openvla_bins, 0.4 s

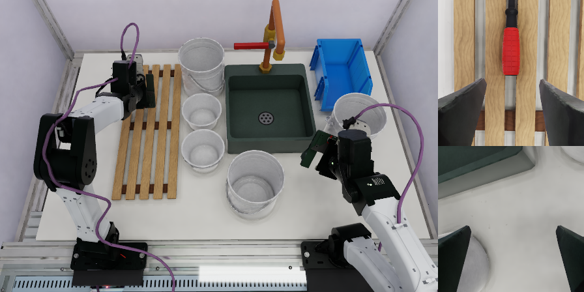R 273 35 905, -4 -36 93, 93 33 17, 87. L -246 -153 1076, -1 -34 94, 100 -2 0, 52. Camera 943, -1 -48 -88

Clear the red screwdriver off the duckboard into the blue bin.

128 128 128 128 128 128 255 128 130 142 135 128 127 154
